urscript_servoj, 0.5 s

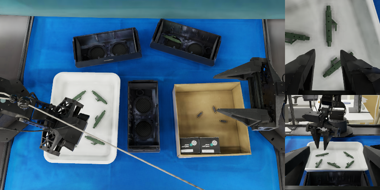R joints 1 -55 68 -2 -13 2, -6 -176 304, -2 100 1, 100 2 -1, 69. L joints -12 -16 56 -9 28 16, -72 187 81, -14 -37 -92, -94 35 0, 30. Camera -169 -19 823, 29 3 -96, 4 -100 -2
servoj([0.0200, -0.9585, 1.1941, -0.0336, -0.2346, 0.0413]) # right
rq_move(3) # right
servoj([-0.2028, -0.2840, 0.9734, -0.1517, 0.4828, 0.2721]) # left
rq_move(144) # left

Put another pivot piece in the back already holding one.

servoj([-0.2289, -0.1394, 0.8877, -0.1371, 0.4222, 0.2276]) # left
rq_move(146) # left
